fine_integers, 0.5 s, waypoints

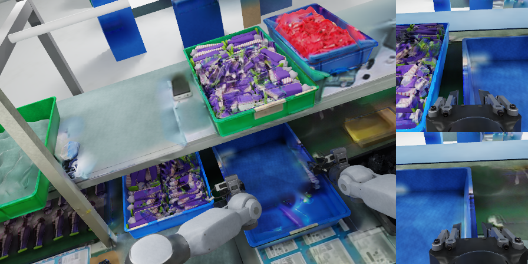R 789 -329 105, 83 10 -55, 12 -99 -1, 38. L 784 10 105, 83 9 -55, 10 -99 0, 39. Camera 1 7 1096, 75 6 -66, -12 -97 -22
78924,-32937,10507,-27065,-1558,-14628,3836,78446,1015,10472,-27213,-1379,-14610,3913

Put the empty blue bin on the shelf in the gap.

81095,-32971,7778,-27121,-1488,-14807,0,80570,1508,7594,-27141,-1457,-14739,0
